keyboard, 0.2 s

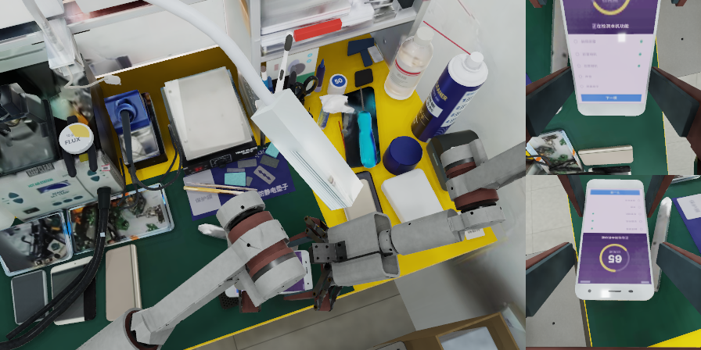R 37 721 140, -67 74 -5, -7 0 100, 76. L -22 726 136, 0 100 0, 6 0 -100, 67. Camera 808, 0 92 39, 100 0 0

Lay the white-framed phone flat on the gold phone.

R> a2 s1 x1 L> x12
